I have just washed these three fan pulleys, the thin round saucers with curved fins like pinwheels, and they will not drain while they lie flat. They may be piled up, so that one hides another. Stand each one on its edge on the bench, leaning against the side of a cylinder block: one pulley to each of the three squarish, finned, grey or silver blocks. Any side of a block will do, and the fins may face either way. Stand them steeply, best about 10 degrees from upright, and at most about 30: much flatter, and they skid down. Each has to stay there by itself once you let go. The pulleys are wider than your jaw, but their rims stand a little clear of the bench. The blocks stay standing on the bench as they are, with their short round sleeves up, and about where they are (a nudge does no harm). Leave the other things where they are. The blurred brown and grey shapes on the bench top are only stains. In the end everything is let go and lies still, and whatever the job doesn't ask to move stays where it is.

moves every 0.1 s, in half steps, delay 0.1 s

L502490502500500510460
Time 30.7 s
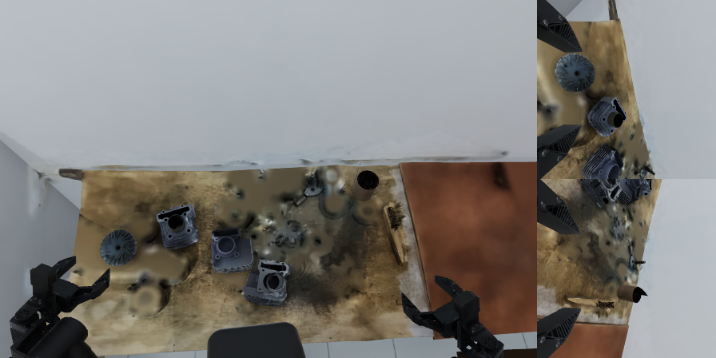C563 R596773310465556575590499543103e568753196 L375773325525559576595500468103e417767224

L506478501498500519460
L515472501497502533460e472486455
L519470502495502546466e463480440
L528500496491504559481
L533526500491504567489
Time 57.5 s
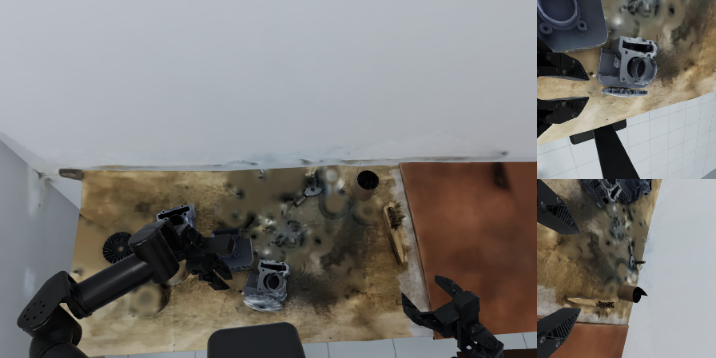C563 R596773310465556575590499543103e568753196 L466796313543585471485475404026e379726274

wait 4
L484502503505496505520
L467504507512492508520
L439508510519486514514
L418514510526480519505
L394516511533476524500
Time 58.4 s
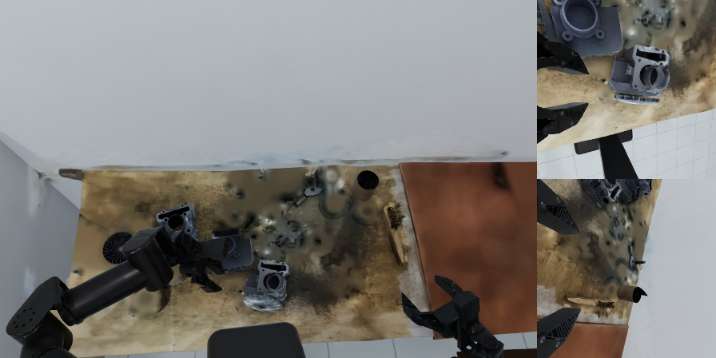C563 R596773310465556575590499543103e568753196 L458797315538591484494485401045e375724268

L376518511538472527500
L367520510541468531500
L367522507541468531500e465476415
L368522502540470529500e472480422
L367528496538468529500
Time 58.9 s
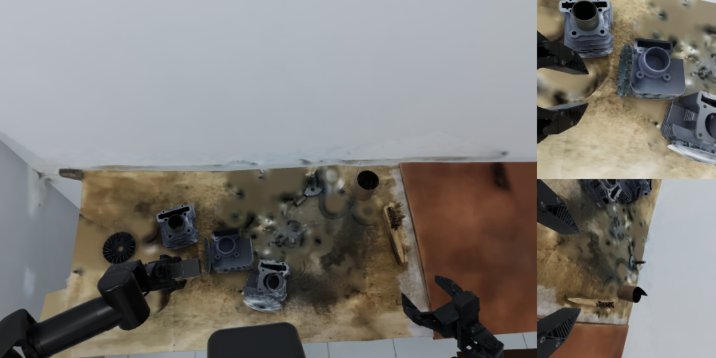C563 R596773310465556575590499543103e568753196 L426800323512594531520528406045e364717251

L366532492537468529500
L369530496538468529500
L371532499537468529500
L376536501534470528500
L404546509529474523500
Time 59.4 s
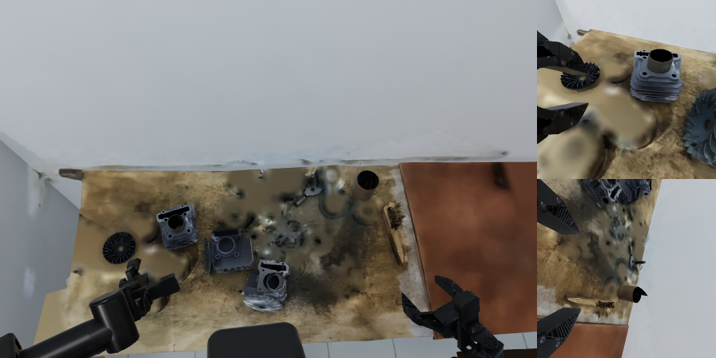C563 R596773310465556575590499543103e568753196 L396804327479576562531565431045e361714240

L426556515522478518500e529578482
L453554522516484511500
L471554516509488506500
L485538515507492505500
L491522516505496503500
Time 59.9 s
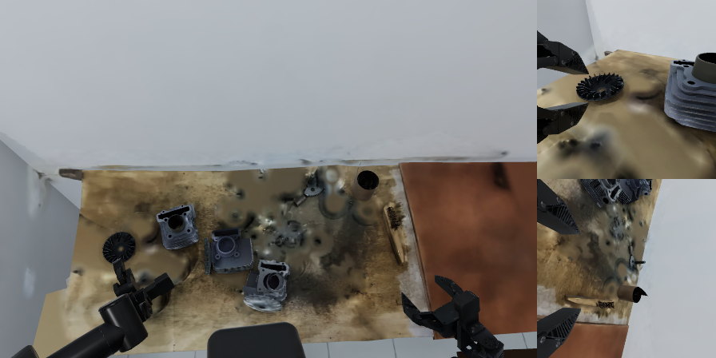C563 R596773310465556575590499543103e568753196 L377815333456556570529583452045e368730237

L498510511
L499504504
hold
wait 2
L498508509
L495518515
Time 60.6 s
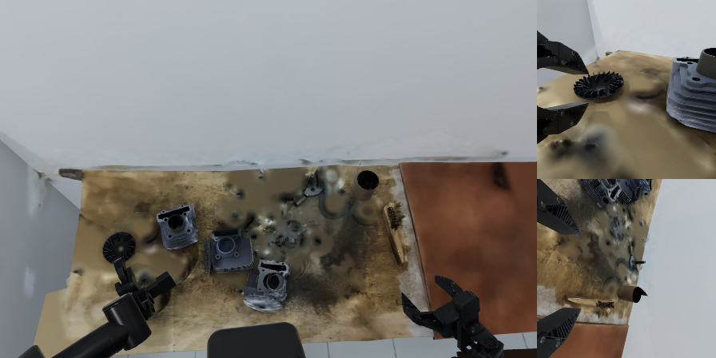C563 R596773310465556575590499543103e568753196 L376818334455554571529584454045e370733238

L493524518
L494526520
L490522520
L488516521
L485510526
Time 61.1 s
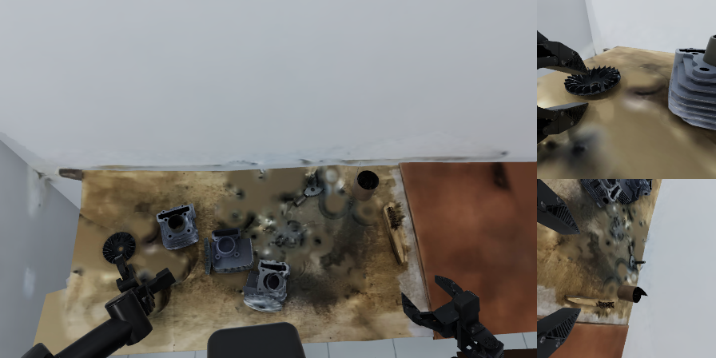C563 R596773310465556575590499543103e568753196 L374823339455555571529584454045e372736240

L485506527
L483502528
L483502528
L486502521
L489502515
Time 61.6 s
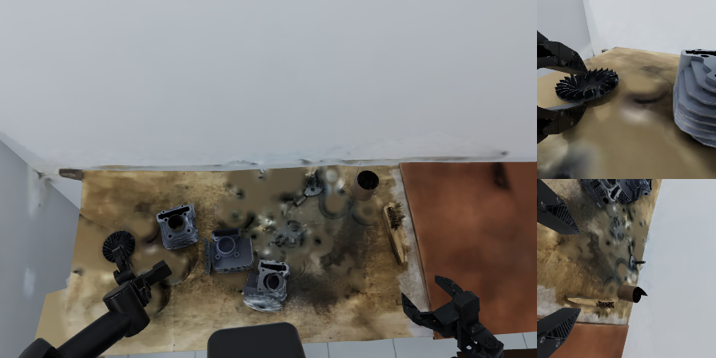C563 R596773310465556575590499543103e568753196 L370824345455554571529584454045e373737243

L495502507
hold
hold
hold
L498492502500500498460
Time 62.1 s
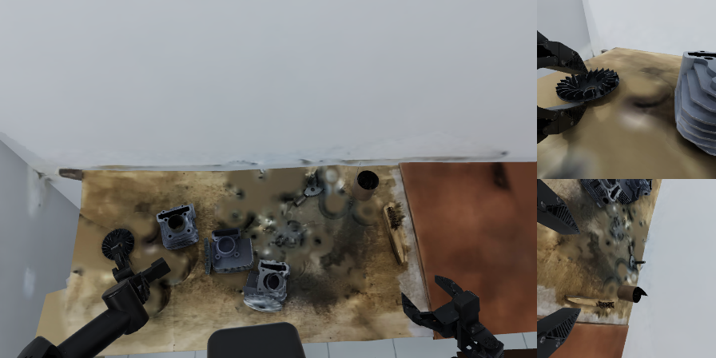C563 R596773310465556575590499543103e568753196 L369824347455554571529584454045e373737244

L495482505500500498460
L494472509502500502464
L494472509502498502484
L497482507500500500484
L496484509502500500485
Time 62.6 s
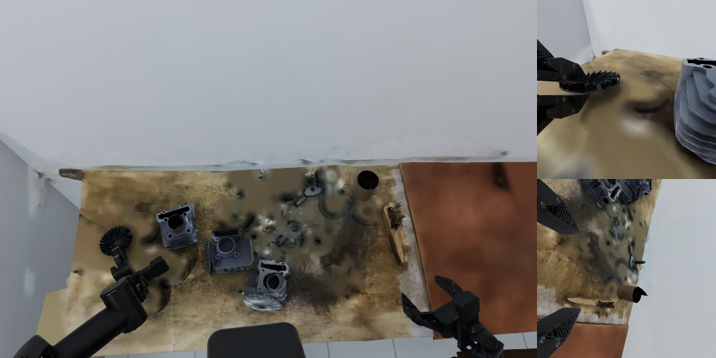C563 R596773310465556575590499543103e568753196 L369822347455555570530583453016e372735244

L495488507502500502485
L499490504
L499492504
L499492504
L497492505
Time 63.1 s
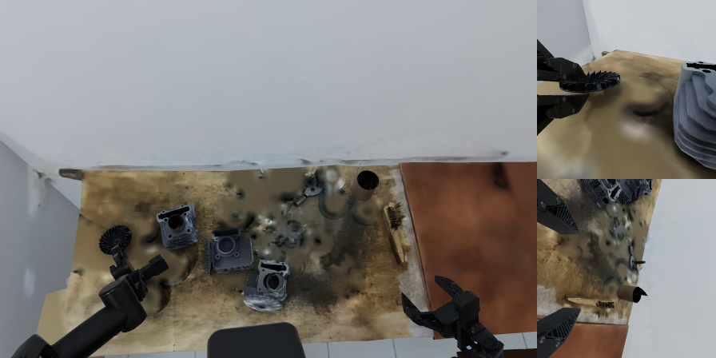C563 R596773310465556575590499543103e568753196 L369821347455555570530583453016e371735244

L497492505
L498494502
L498496502
hold
L498480500
L500464500500498498490
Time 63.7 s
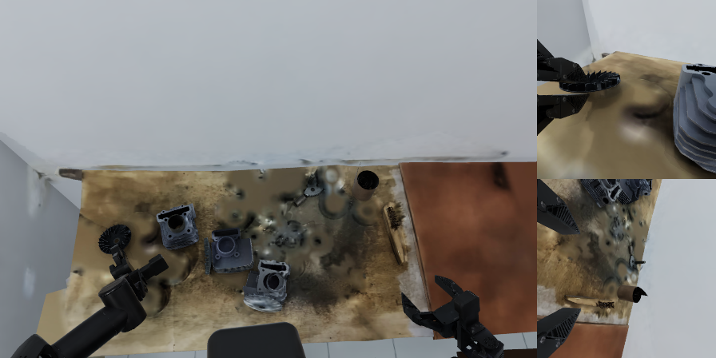C563 R596773310465556575590499543103e568753196 L369819348455555571529584454016e371734244

L502436502497490486490
L504414501497482476490
L515418513496470460490
L529448514493458446490
L543464520494454440490e539556531
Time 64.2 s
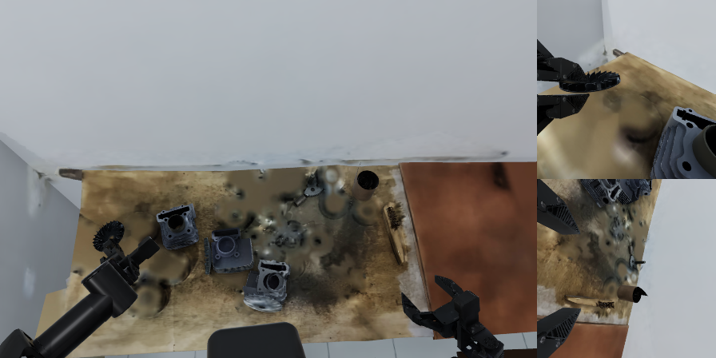C563 R596773310465556575590499543103e568753196 L370805347457568558555572457016e369729245

L546472525494452438490
L548480523493450436490
L550476527495450434490
L538472527493450436490
L538472525491448436490
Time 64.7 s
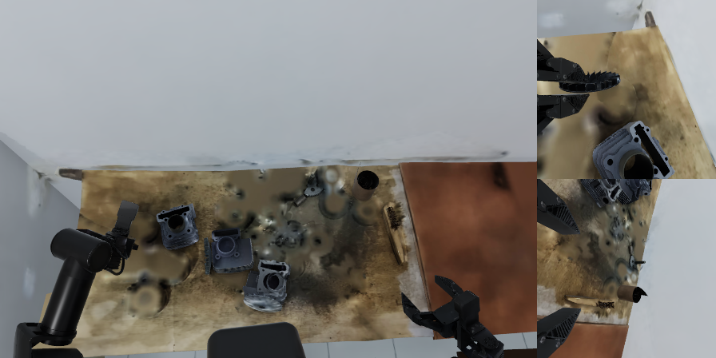C563 R596773310465556575590499543103e568753196 L381800350480590538595527486015e378738256

L542480526492454442490
L548494523494462450490
L551514522495472464490e500492512
L553528520495480475490e495492505
L536526509496492489490
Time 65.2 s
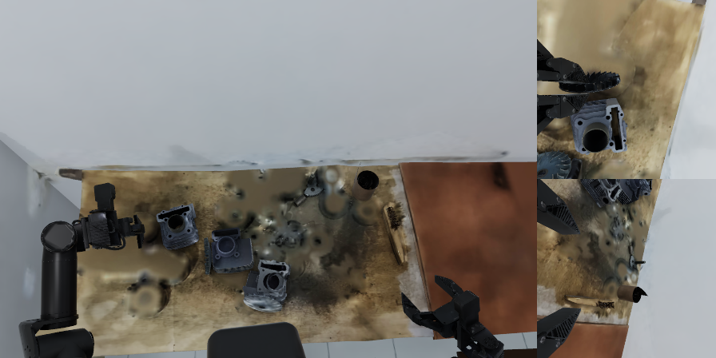C563 R596773310465556575590499543103e568753196 L393798356508595530597485520015e382738265

L526520505498496492490
L519508504501498494490
L510504500e493494497
L506502501e492492500
hold
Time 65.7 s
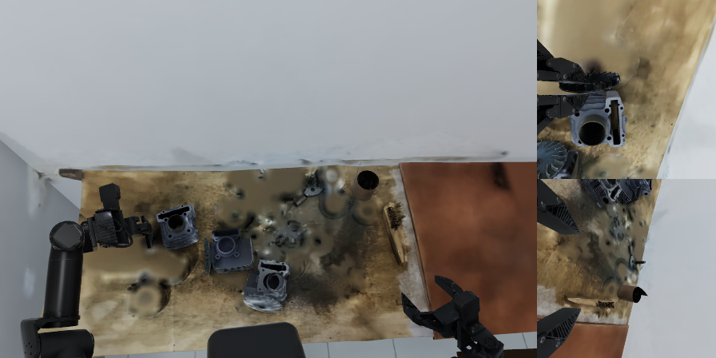C563 R596773310465556575590499543103e568753196 L397801357511595529596481523015e382738265

L504498501
L504500501
L504500501
hold
hold
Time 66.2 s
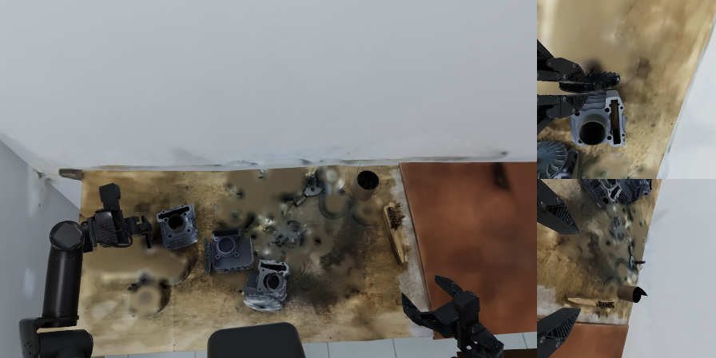C563 R596773310465556575590499543103e568753196 L397801357512595529595481523015e381738265

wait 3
L509508502
L519514504
L526520505
L527522503e503502504
L521522502e498496500
L510518498
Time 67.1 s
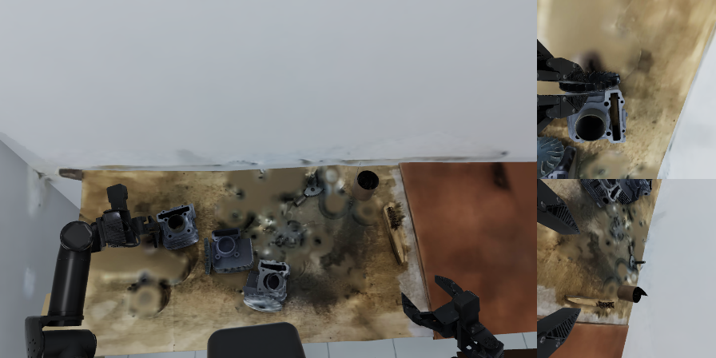C563 R596773310465556575590499543103e568753196 L402805358512595529595480523015e382739265

L502510502
L502510502
L502506500
L504504499
L504504499
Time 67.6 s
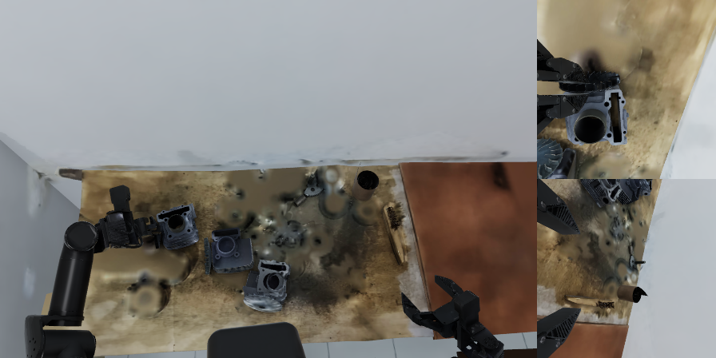C563 R596773310465556575590499543103e568753196 L402807358512595530595481523015e382739265

L504504499
L504504499
L504504499
L504504497
L504504497
L502504500
L502504498
L504504497
L504504497
L502504498
L502504498498502500517
L502504498498502500517
L502502498500500500514
L496496501500500500506
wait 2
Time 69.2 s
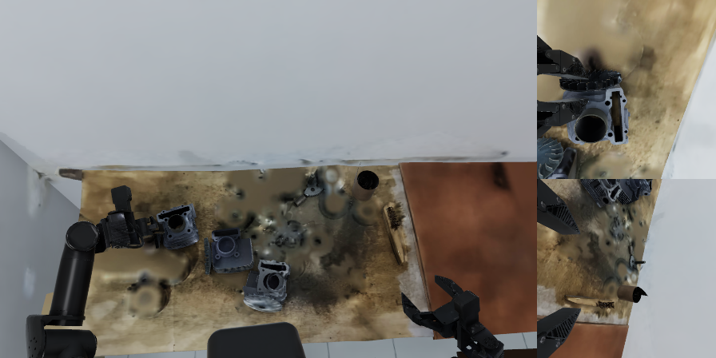C563 R596773310465556575590499543103e568753196 L403808358512595529595481523031e383739265

hold
hold
L499486496
L496472491
L489454484504502501500
L483444475505502503500
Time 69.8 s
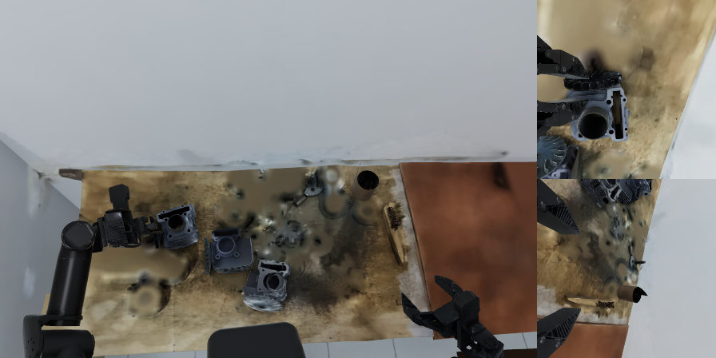C563 R596773310465556575590499543103e568753196 L402803357513595529595480522031e381737263

L469442455515510505500
L458444441528518507500
L449456431527518511500e433454373
L455468429522518510500e449454380
L465478436516516509500
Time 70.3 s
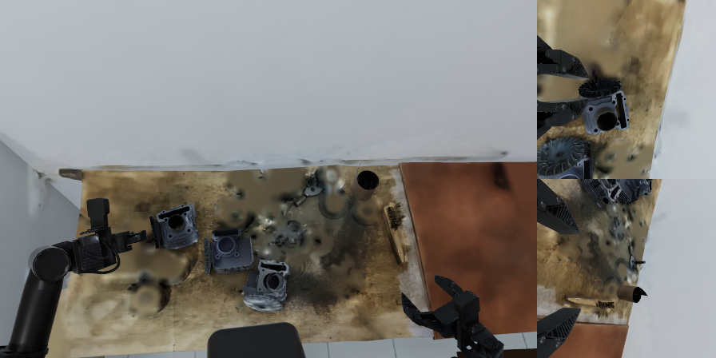C563 R596773310465556575590499543103e568753196 L395787347514587547598481506031e370732244

L473484446513510505500
L484494460509508502500
L488498472504504501500
L495502485
L501502494e496494491
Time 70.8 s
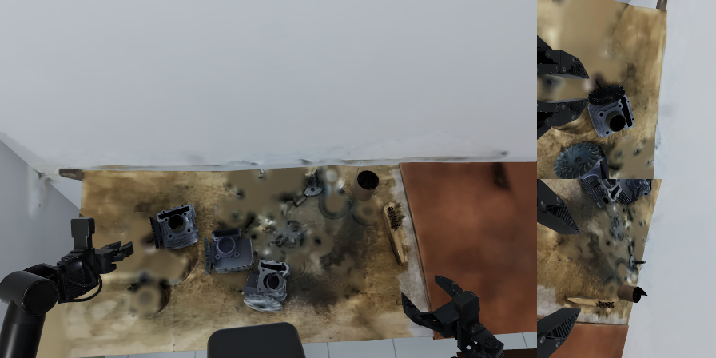C563 R596773310465556575590499543103e568753196 L389782338514583554599485497031e367730228

L502502498e497492495
hold
hold
hold
hold
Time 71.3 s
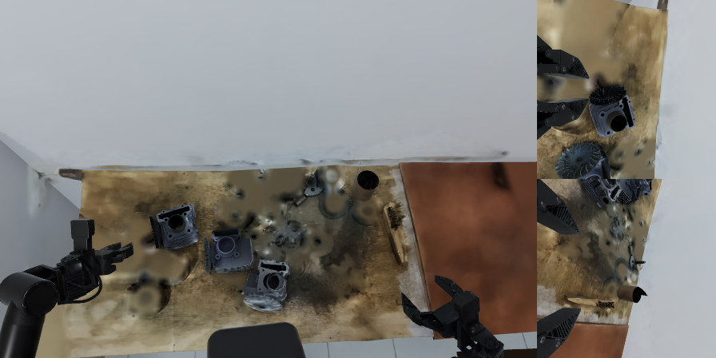C563 R596773310465556575590499543103e568753196 L389783338514583554599485497031e367729227

hold
hold
hold
hold
hold
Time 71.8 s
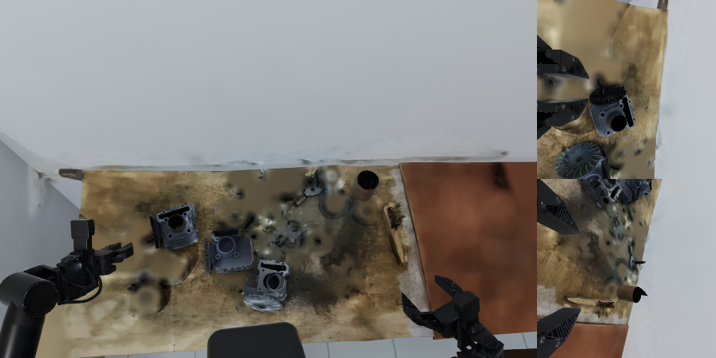C563 R596773310465556575590499543103e568753196 L389783338515583554599485497031e367729227

hold
hold
hold
hold
